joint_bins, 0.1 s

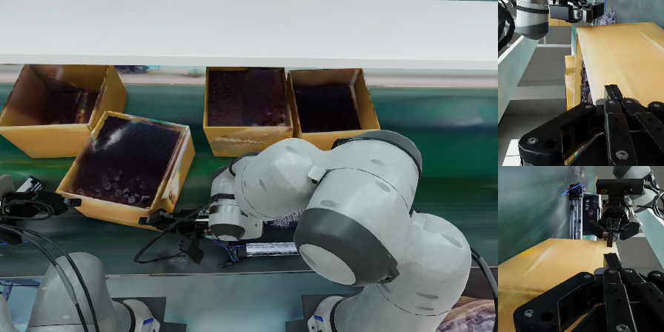R joints 39 21 14 -140 144 118 -79, 263 262 147, 8 98 -16, 7 15 99, 0. L joints 92 39 -36 -121 -27 85 59, 320 465 150, 10 -99 -11, -3 11 -99, 0. Camera -8 -11 942, 50 -4 -87, -2 -100 3

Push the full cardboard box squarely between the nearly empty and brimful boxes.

128 129 128 128 129 128 127 1 128 129 128 129 129 127 128 0
